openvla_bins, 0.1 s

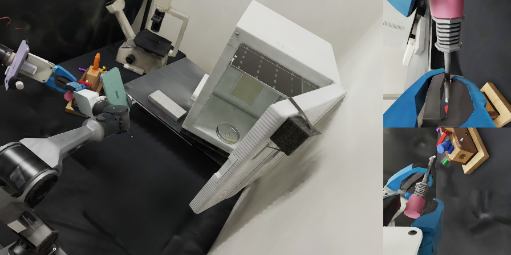R -393 -103 860, -64 -26 73, 18 86 47, 51. L -423 -145 945, 72 41 57, -60 77 21, 5. Camera 867, 37 -66 -66

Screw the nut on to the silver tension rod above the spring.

129 128 128 129 125 133 88 129 127 127 133 131 128 0
